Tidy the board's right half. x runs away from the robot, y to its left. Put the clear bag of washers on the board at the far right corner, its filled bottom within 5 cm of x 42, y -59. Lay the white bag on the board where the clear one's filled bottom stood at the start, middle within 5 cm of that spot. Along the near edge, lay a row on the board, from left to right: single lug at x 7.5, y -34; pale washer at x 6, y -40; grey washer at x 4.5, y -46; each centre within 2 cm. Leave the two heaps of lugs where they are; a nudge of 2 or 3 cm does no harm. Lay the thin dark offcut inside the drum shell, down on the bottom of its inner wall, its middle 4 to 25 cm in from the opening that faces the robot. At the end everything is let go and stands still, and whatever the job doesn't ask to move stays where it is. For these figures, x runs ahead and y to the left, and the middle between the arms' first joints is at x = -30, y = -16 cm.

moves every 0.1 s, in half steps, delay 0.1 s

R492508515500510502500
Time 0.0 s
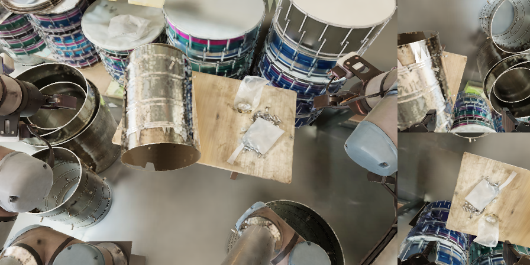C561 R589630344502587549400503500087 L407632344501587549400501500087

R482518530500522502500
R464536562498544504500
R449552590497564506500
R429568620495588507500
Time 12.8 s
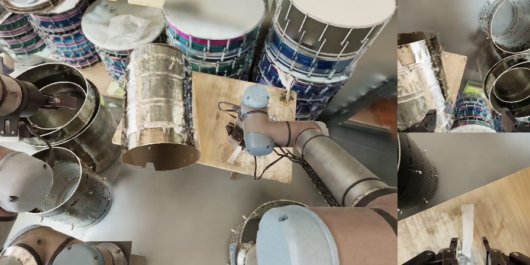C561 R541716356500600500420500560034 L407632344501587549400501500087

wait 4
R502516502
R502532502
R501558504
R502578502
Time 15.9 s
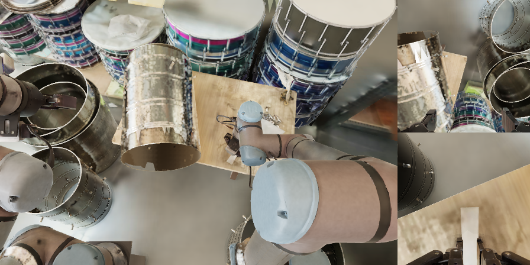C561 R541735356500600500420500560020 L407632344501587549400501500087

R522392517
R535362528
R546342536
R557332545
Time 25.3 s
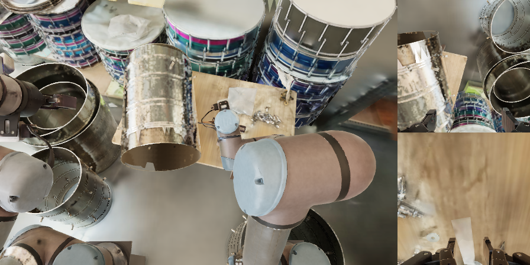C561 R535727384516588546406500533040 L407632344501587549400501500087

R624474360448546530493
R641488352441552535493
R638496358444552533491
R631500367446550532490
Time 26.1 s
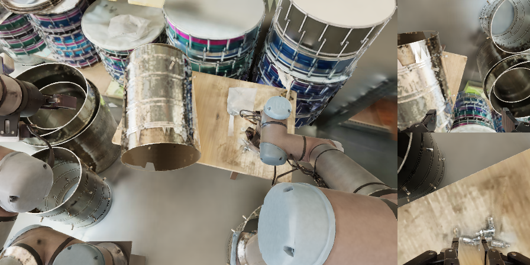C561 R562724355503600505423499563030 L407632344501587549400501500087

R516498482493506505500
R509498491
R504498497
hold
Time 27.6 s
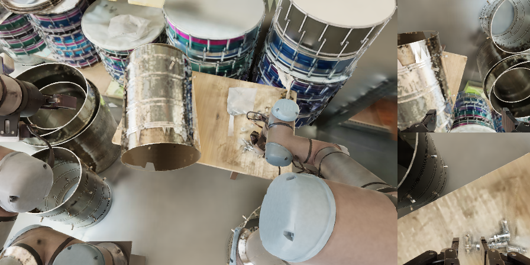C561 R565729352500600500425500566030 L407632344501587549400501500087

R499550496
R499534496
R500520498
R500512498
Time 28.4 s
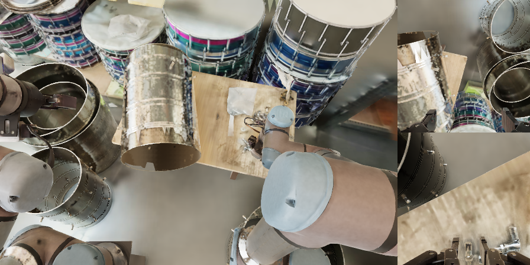C561 R564736352501600500425500566030 L407632344501587549400501500087

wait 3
R500500500
R500502500
R500504500
R500504500
R500506500
R500506500
R500506500
R500506500
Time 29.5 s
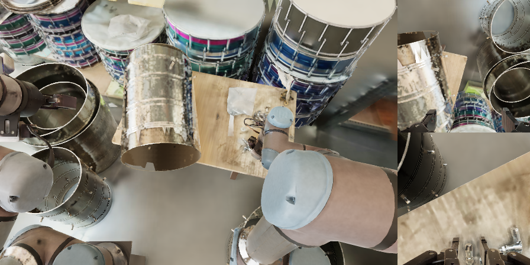C561 R564737352501600500425500566030 L407632344501587549400501500087

R500506500
R500506500
R500500500
hold
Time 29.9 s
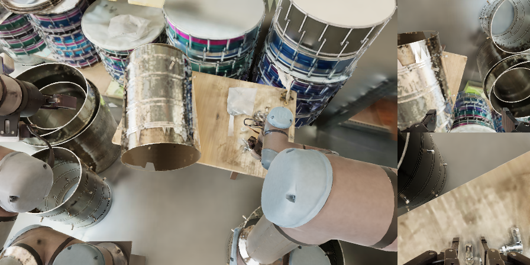C561 R564737352501600500425500566030 L407632344501587549400501500087

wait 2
R502500502500500500470
R502500502500500500470
R502500502500500500470
hold
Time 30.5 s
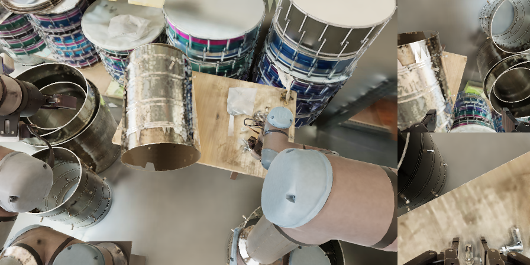C561 R564737352501600500425500566025 L407632344501587549400501500087

R502500500500500500480
R502500500500500500491
R502500500500500500491
R500482500500500500491
R500464500
R485436492500492500491
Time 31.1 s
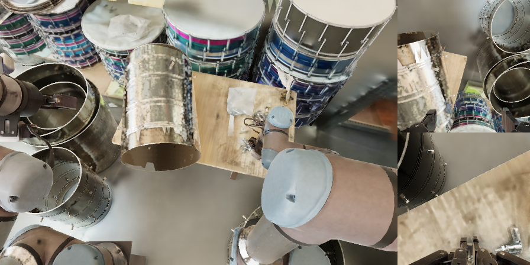C561 R564737352501600500425500566009 L407632344501587549400501500087

R469414486500484500491
R428424465500456500491
R392440446500432500491
R382470441500420500491
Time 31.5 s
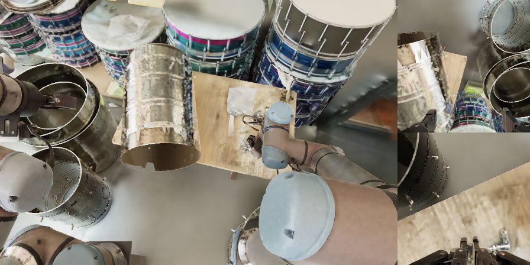C561 R561729350501600500420500560009 L407632344501587549400501500087

R383496439500414500491
R405528450500434500491
R428552461500456500491
R455562476500476500491
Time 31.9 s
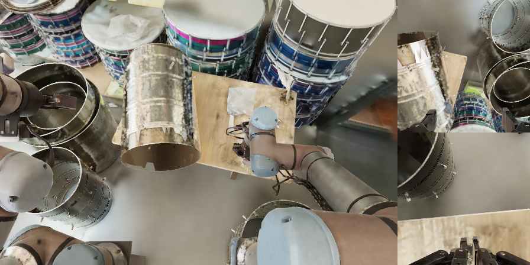C561 R547727344500600500405500532009 L407632344501587549400501500087

R474566485500488500491
R487550492500494500521
R495536495500498500521
R496520498500498500521
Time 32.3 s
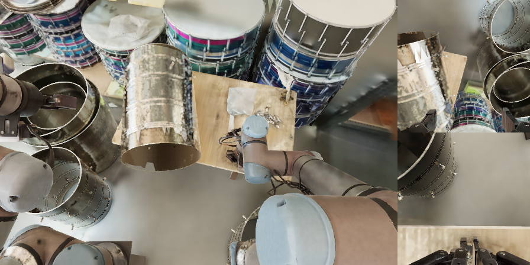C561 R543735341500600500403500524010 L407632344501587549400501500087

R498510500500500500521
R498504500500500500515
hold
hold
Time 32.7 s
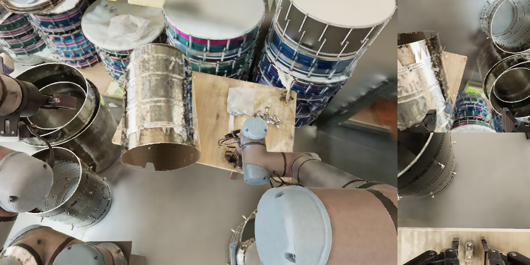C561 R543736341500600500403500524030 L407632344501587549400501500087

hold
R500480500
R500462500
R504428519500502500500
R509398541500506500500
R519410593500518500500
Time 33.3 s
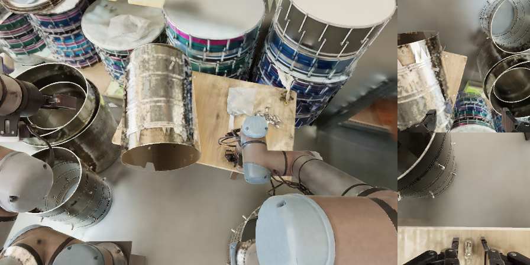C561 R542733342500600500403500524030 L407632344501587549400501500087

R527430638500528500500
R535458676502536500500
R540482700500540500500
R540494698500540500500
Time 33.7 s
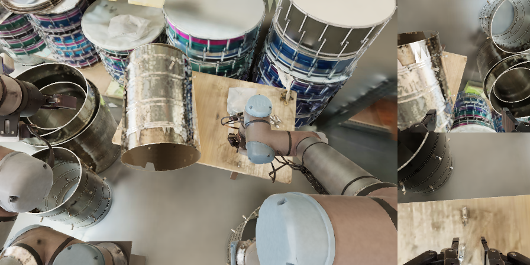C561 R545724356500600500406500533030 L407632344501587549400501500087

R537502688500538500500
R532504653500530500500
R525504622500524500500
R516502581500516500500
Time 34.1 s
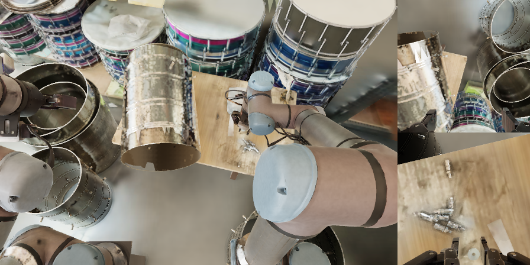C561 R549724378501600500412500548030 L407632344501587549400501500087

R510502550500510500500
R507500527
R504500513
R503498506
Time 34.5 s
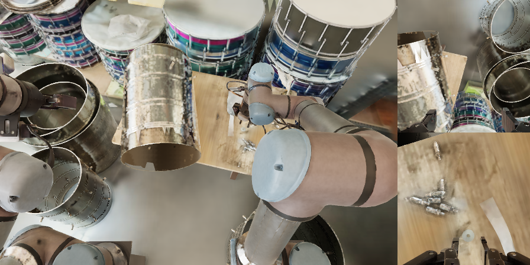C561 R551724385501600500415501552030 L407632344501587549400501500087

R502498502
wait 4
R500516500
R500532500
R500556500
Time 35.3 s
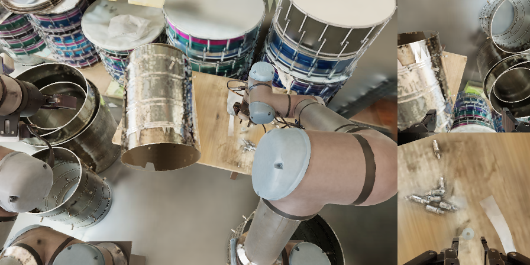C561 R551724386501600500415501553030 L407632344501587549400501500087

R500576498
R500576498
R500568498
R500552498
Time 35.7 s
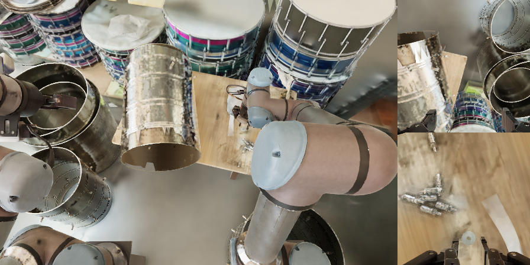C561 R551731386501600500415500553030 L407632344501587549400501500087

R500538498
R500524498
R500516498
R498510498
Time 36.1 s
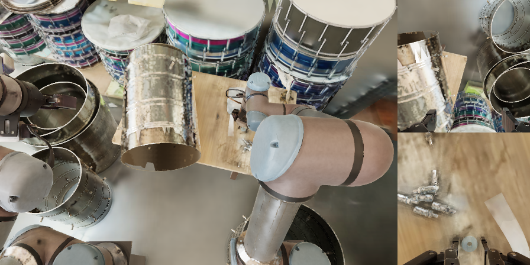C561 R551736386501600500415500553030 L407632344501587549400501500087

R498506500
R498504500
hold
hold
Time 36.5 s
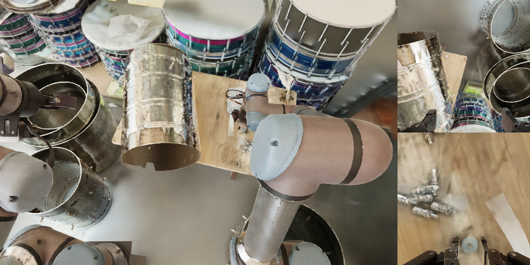C561 R551737386501600500415500553030 L407632344501587549400501500087

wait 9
R500500498500500500470
R500498498500500500470
R500498498500500500470
hold
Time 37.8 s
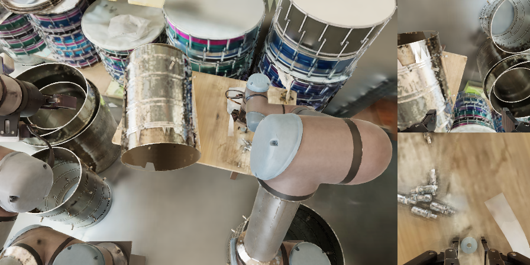C561 R551737386500600500415500552026 L407632344501587549400501500087

R502500496500500500479
R502500496500500500479
R502500498500500500479
hold
hold
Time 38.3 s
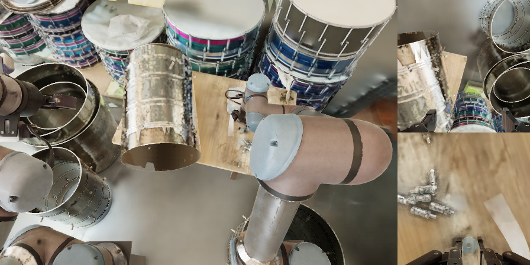C561 R551737386500600501415500552021 L407632344501587549400501500087

hold
R502480498
R502460496
R507432473
R512406451
R519420398
R526442350500498500490
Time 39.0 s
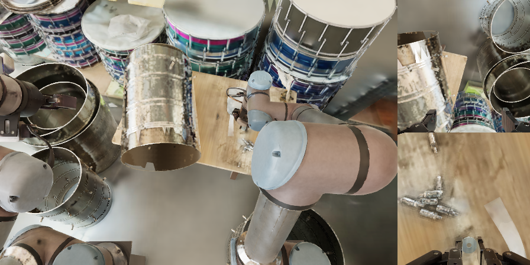C561 R551731384500600500415500552021 L407632344501587549400501500087

R531464316
R533482295500496500490
R533498300
R529510312500496500490
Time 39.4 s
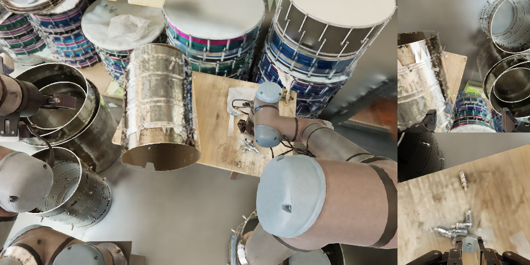C561 R555725364500600500414500551021 L407632344501587549400501500087

R522534354
R518556389
R511566431
R507568459
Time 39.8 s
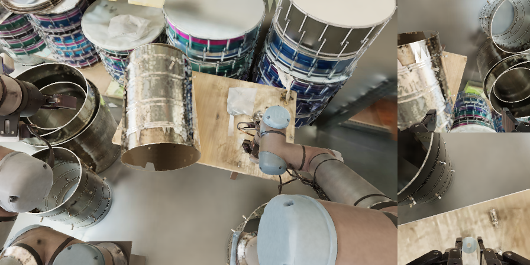C561 R558729345500600500414500550021 L407632344501587549400501500087

R505552478500500500514
R503536488500500500509
R503522494500500500509
R502512498500500500509
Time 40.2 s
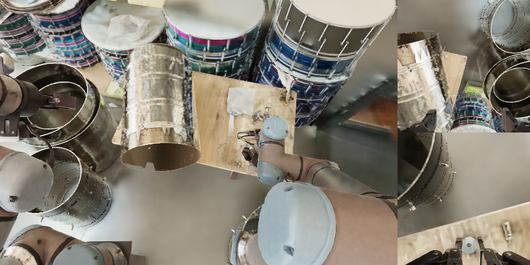C561 R558735341500600500413500550022 L407632344501587549400501500087

R502506498500500500508
hold
hold
hold
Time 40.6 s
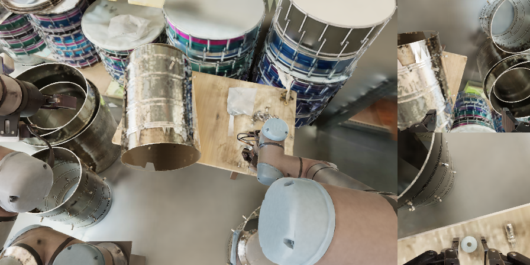C561 R558736340500600500413500550030 L407632344501587549400501500087

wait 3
R500480502
R500460502
R513426512500504500500
R527398524500508500500
R568410555500528500500
R607430582500548500500
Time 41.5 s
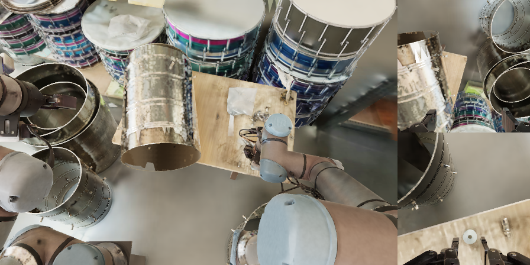C561 R560730342500600500414500551030 L407632344501587549400501500087

R638456606500562500500
R658478622500572500500
R669494630500574500500
R675502632500576500500
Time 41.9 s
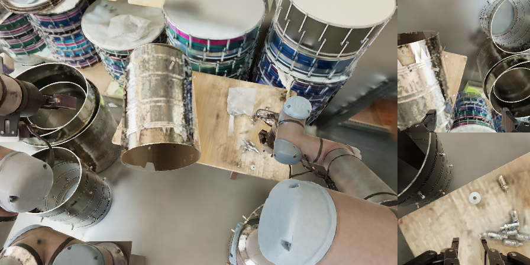C561 R574723353500600500428500569030 L407632344501587549400501500087

R664504623500572500500
R653506614500566500500
R624506592500554500500
R598504572500542500500
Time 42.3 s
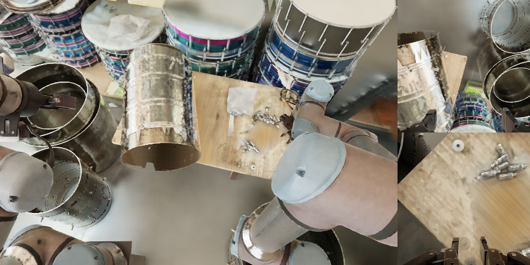C561 R594723368500600500452500588030 L407632344501587549400501500087

R565504548500528500500
R539502529500516500500
R520502517500508500500
R509500509
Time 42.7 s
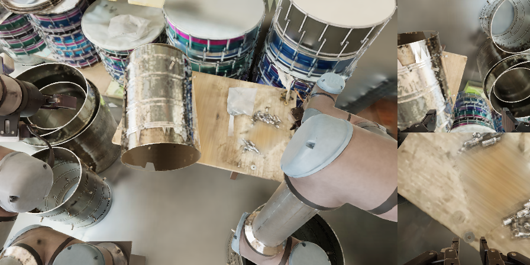C561 R603724375500600500464500593030 L407632344501587549400501500087

R503500504
hold
hold
hold
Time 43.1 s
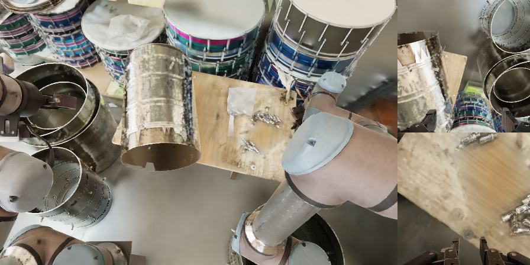C561 R604724376500600500465500594030 L407632344501587549400501500087

hold
R500516500
R500532500
R502556500
R500576500
R500576500
R500568500
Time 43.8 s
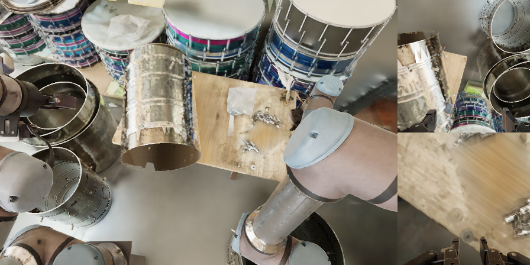C561 R604729376500600500465500594030 L407632344501587549400501500087

R500552498
R500538498
R500524498
R498514498
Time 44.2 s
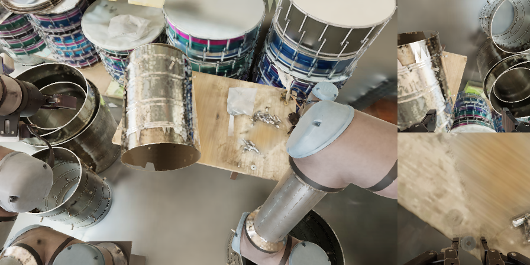C561 R604736376500600500465500594030 L407632344501587549400501500087

R498508498
R498504498
hold
hold
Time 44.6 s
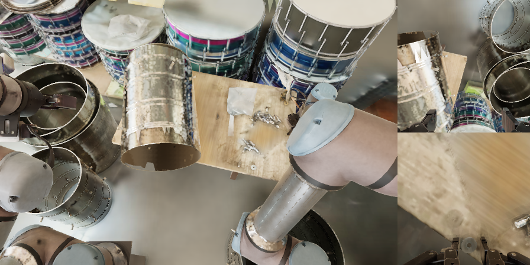C561 R604737376500600500465500594030 L407632344501587549400501500087

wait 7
R500498502500500500470
R500498502500500500470
R500498502500500500470
hold
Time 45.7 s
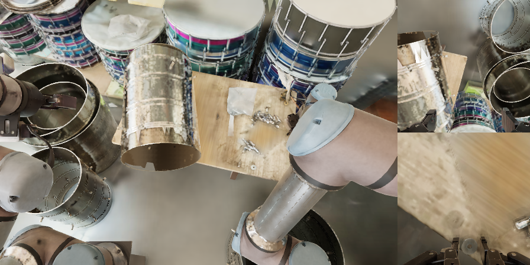C561 R604737376500600500465500594026 L407632344501587549400501500087

R502498500500500500479
R502498500500500500479
R502500500500500500479
R500482500
R500466500
R490438487500496500490
R479416473500490500490
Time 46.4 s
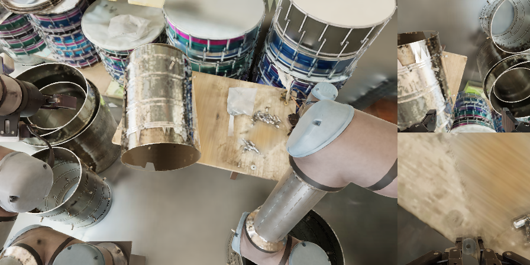C561 R604735376500600500465500594021 L407632344501587549400501500087

R449424435500468500490
R421440402500450500490
R399464373500434500490
R383482353500424500490
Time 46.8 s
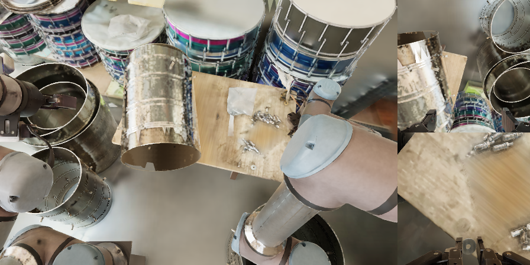C561 R599726370500600500455500590021 L407632344501587549400501500087

R378494346500420500490
R376498344500420500490
R389512357500424500490
R401522373500430500490
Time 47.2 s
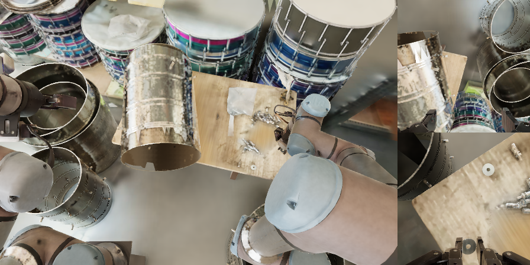C561 R585724352500600500429500571021 L407632344501587549400501500087

R425544404500448500490
R446562429500466500490
R467568456500482500490
R481566473500490500490
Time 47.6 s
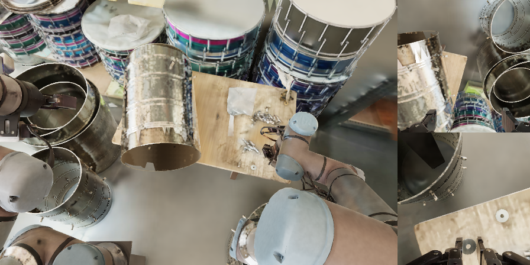C561 R575729340500600500415500552021 L407632344501587549400501500087

R490552485498496500514
R495536491498498500509
R497522496498498500509
R499512496500500500509
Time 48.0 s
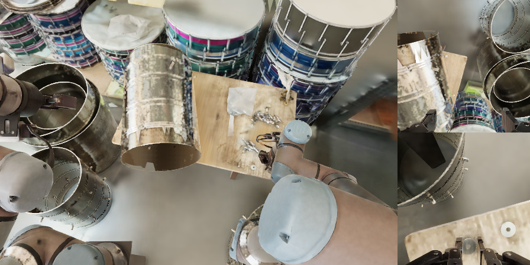C561 R573735338500600500413500550022 L407632344501587549400501500087

R498508498500500500508
R498506498
R500504498
hold
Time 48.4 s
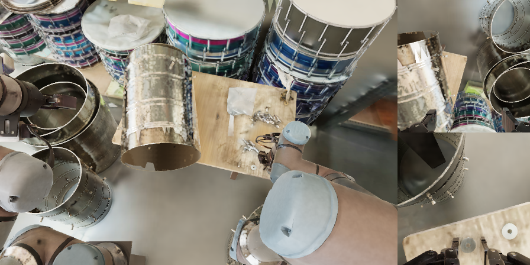C561 R573736337500600500413500550030 L407632344501587549400501500087

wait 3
R500480500
R500462500
R490428513
R480400528500498500500
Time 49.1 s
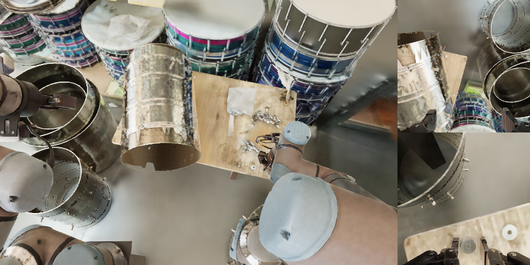C561 R573735337500600500413500550030 L407632344501587549400501500087

R449410568500490500500
R421426605500484500500
R397454636500480500500
R380476657500476500500
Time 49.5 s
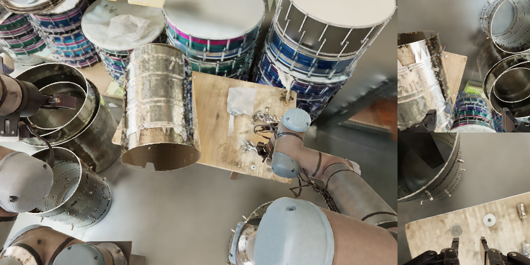C561 R569725344500600500412500547030 L407632344501587549400501500087

R371490667500476500500
R364498671500474500500
R362502674500474500500
R362504674500474500500
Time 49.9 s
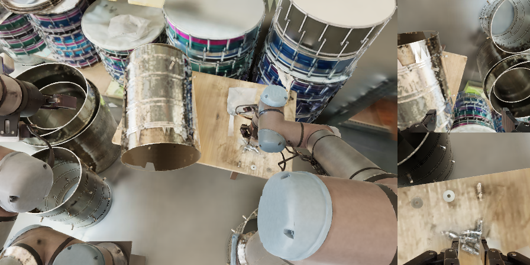C561 R554722363500600500408500538030 L407632344501587549400501500087

R362506674500474500500
R362506672500476500500
R372506660500478500500
R383506647500480500500
